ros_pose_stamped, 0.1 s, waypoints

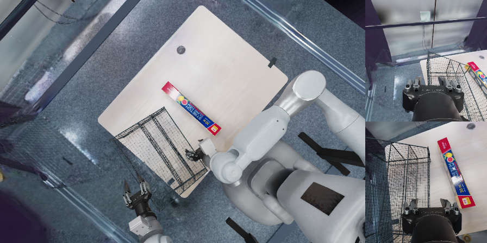R 476 143 150, 37 7 -93, -25 -95 -18, 68. L 579 386 269, 72 -19 -67, -25 -97 1, 50. Camera 547 120 1168, 3 -3 -100, -75 -66 0
right_pose: {position: {x: 0.4758, y: 0.1427, z: 0.1503}, orientation: {x: -0.971, y: 0.140, z: -0.182, w: 0.065}}
right_gripper: {position: 0.0677}
left_pose: {position: {x: 0.5788, y: 0.3862, z: 0.2688}, orientation: {x: 0.906, y: -0.115, z: 0.404, w: 0.054}}
left_gripper: {position: 0.0502}

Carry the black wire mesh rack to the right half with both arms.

right_pose: {position: {x: 0.4855, y: 0.1456, z: 0.1279}, orientation: {x: -0.971, y: 0.140, z: -0.183, w: 0.064}}
right_gripper: {position: 0.0497}
left_pose: {position: {x: 0.6060, y: 0.3805, z: 0.2466}, orientation: {x: 0.906, y: -0.114, z: 0.404, w: 0.054}}
